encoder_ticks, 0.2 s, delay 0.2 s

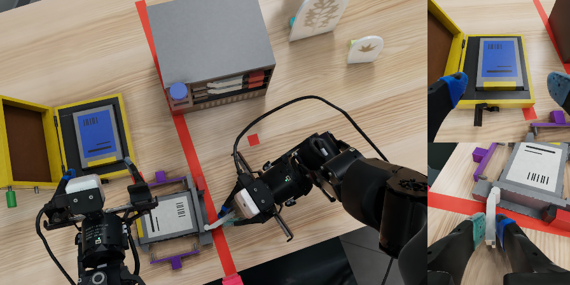R joints 27 16 -71 22 -31 32 66, 174 -34 17, -18 87 -47, 98 21 1, 8. L joints 11 -21 25 84 -21 15 -2, 312 124 98, 90 -12 -41, -13 -99 0, 82. Camera 137 -2 817, 21 -8 -98, -35 -94 0
2361,2233,1244,2298,1700,2409,2795,8,2171,1804,2333,3003,1805,2214,2022,82

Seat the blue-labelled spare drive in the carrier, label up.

2352,2250,1250,2344,1704,2423,2760,0,2150,1823,2331,2934,1801,2194,1957,83
